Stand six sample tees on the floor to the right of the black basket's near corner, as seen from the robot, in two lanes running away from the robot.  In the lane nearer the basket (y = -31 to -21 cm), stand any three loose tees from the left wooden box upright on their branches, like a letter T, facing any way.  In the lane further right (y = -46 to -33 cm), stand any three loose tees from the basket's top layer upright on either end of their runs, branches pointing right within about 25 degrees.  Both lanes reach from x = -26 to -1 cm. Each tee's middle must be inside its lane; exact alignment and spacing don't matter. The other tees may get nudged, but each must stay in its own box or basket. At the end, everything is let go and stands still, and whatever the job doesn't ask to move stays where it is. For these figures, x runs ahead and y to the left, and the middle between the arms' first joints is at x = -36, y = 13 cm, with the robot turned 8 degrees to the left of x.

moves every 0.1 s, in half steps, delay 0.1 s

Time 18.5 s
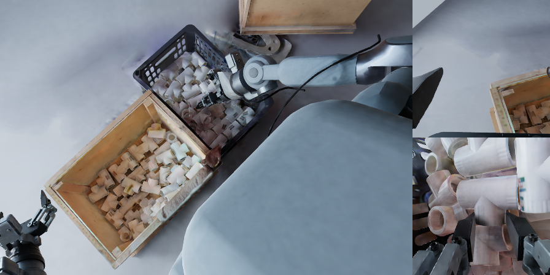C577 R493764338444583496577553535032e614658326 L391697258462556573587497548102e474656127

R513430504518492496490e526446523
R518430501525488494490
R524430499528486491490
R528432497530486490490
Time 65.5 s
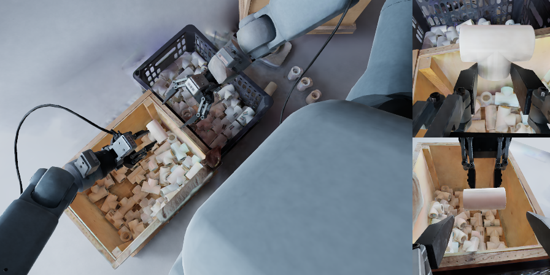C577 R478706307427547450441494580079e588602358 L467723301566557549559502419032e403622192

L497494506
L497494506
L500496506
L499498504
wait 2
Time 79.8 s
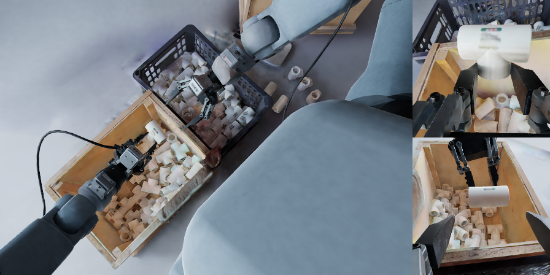C577 R480706307427548451442493581078e586600358 L466723302552551569574515434033e402616194

R489498497499498501500 L506488506506502497490
R492498497e501510501 L503492503
R496500499e507510499 L501496501
hold
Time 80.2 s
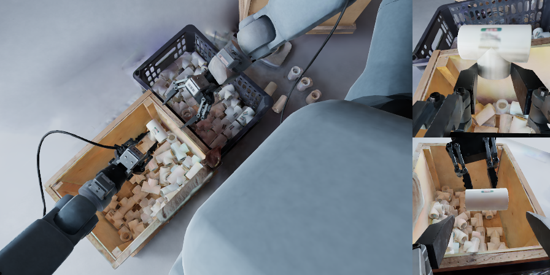C577 R478706307427547450441493580078e585601358 L467722302553548570573516434033e402617193

hold
hold
hold
hold
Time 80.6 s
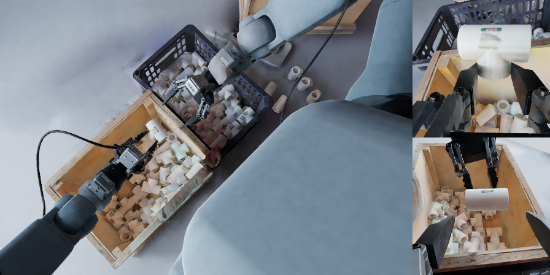C577 R478706306427547450441493581078e583602359 L467722303553548570573516434033e402617193

hold
R480514486494500500500
R463528472490500501500
R459532468493498501500
R465530473494500500500
R465524476e460532506
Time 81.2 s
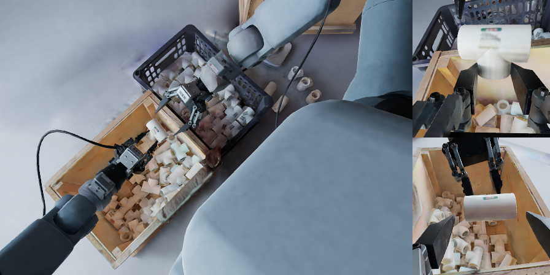C577 R471711301427544448441498581078e575606361 L467722303553548570573516434033e402617193

R467522476e465530504
R479512487500500500460
R491504494500498500460
R499502501500500500460
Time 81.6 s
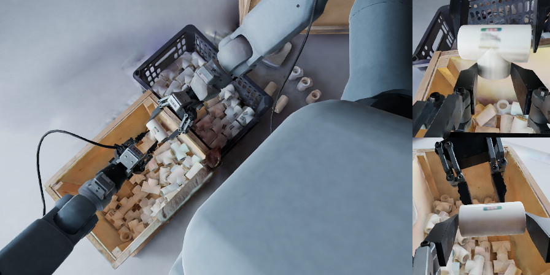C577 R467714298427543447441498581060e570610361 L467722303553548570573516434033e402617193

R499500501500500500460
R499500501500500500460 L500500500500502500521
R499500501500500500460 L500500500500502500521
R511492511 L494494492500500500518
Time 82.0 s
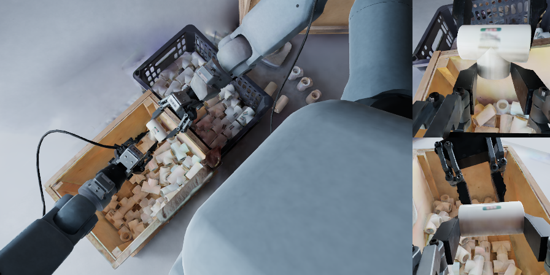C577 R467714298427544447441498581060e571610361 L467722302553548569573516433047e403617192

R524482518 L484488484500500500505
R544482527499506499490 L480482475
R555484527499512496490 L480478472
R569492521497510494490 L479470470
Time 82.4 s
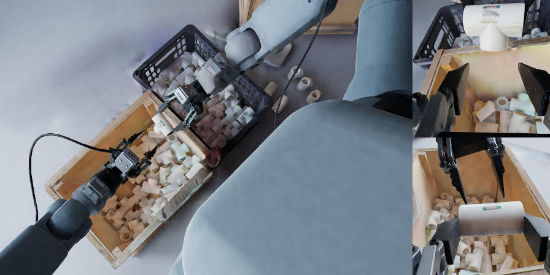C577 R474711303425545450444499583060e580607360 L464719298553548570573516433052e403614187

R569494515 L479464468
R567498515497502500490 L477464469e514482435
R567500515497504500490e581504473 L480466472e517488438
R571502517e585508466 L480464477
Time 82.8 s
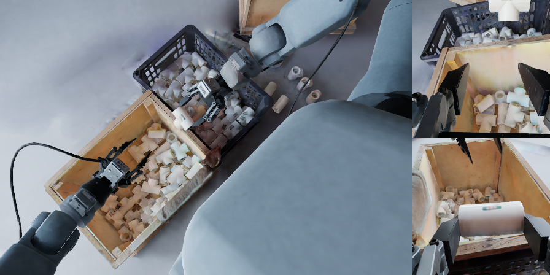C577 R488711307425545451446501584060e595606356 L460712291554548569573515433052e405610176

R568502514497504497490 L483464480
R567504513497506497490 L486472483
R568504511499508496490 L489480483
R568504508499508496490 L490480484
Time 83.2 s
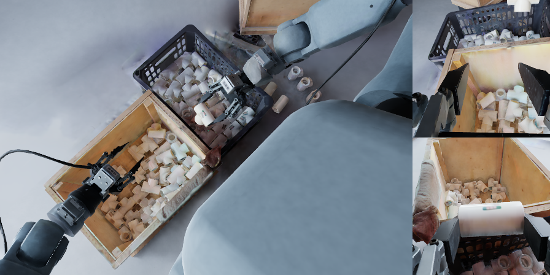C577 R503712309424546453449504586060e611607347 L457706288553548570573516433052e408608168

R566506507500512494490 L491486489
R568508505500516492490 L494492494
R565506503500518492490 L497496494
R559508503501524490490 L499498496
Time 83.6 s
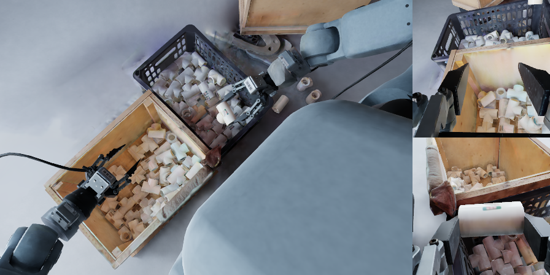C577 R517715311424551461458506591060e630610330 L456704286553548570573516433052e410607164

R557512506501528487490
R559518503500530486490e558500399
R558522504500530486490
R561526507500530486490
